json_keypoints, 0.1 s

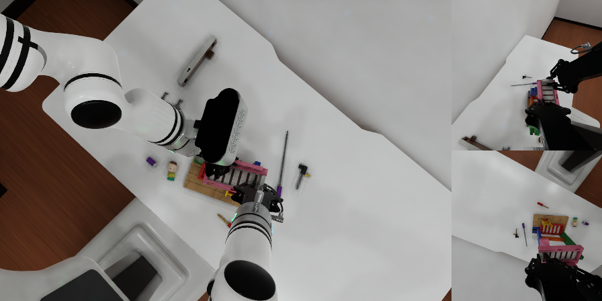R 365 -60 256, 37 11 -92, -47 88 -8, 17. L 369 13 252, 21 -43 -88, -88 -47 2, 7. Camera 319 -14 843, 9 9 -99, 68 -73 0
{"right": {"points": [320.5, -73.8, 366.7, 373.4, -76.6, 257.4, 356.2, -44.1, 254.5]}, "left": {"points": [343.8, 65.3, 357.2, 356.8, 7.2, 252.2, 380.4, 19.6, 251.6]}}

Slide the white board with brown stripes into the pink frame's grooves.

{"right": {"points": [311.9, -82.7, 390.2, 365.8, -82.2, 281.2, 349.0, -46.8, 280.1]}, "left": {"points": [343.1, 70.5, 356.7, 356.9, 17.3, 249.6, 374.9, 26.2, 249.4]}}
